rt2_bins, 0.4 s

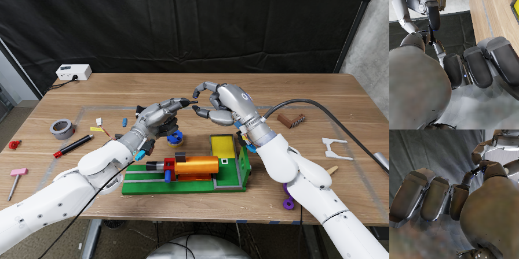R 527 20 241, 36 84 -40, -80 6 -59, 19, tips -54 -151 226, -52 -176 224, -27 -140 130, -8 -146 122, 9 -152 116. L 528 42 240, 14 -96 24, 80 -3 -60, 10, tips -54 161 215, -56 180 215, -28 152 127, -8 158 118, 9 162 111. Camera 64 4 642, 67 3 -74, 2 -100 -2

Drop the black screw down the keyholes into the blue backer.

0 126 124 130 128 128 128 195 128 128 128 128 128 128 128 128 128 128 128 128 128 128 128 128 128 128 128 128 128 249 128 128 128 128 128 128 128 128 128 128 128 128 128 128 128
